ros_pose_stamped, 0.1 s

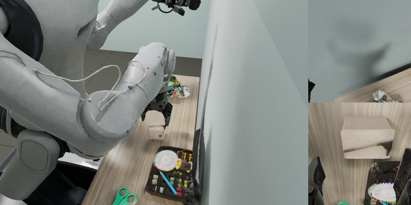R 275 95 76, -2 5 -100, 100 5 -2, 83. L 354 452 368, 90 -36 -24, -37 -93 -1, 121. Camera 399 -528 646, -16 78 -61, 98 20 0
right_pose: {position: {x: 0.2747, y: 0.0947, z: 0.0762}, orientation: {x: -0.689, y: -0.725, z: -0.010, w: 0.026}}
right_gripper: {position: 0.0830}
left_pose: {position: {x: 0.3536, y: 0.4520, z: 0.3679}, orientation: {x: 0.773, y: -0.153, z: 0.605, w: 0.110}}
left_gripper: {position: 0.1206}

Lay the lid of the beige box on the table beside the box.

right_pose: {position: {x: 0.2784, y: 0.1013, z: 0.0602}, orientation: {x: -0.689, y: -0.725, z: 0.001, w: -0.001}}
right_gripper: {position: 0.0817}
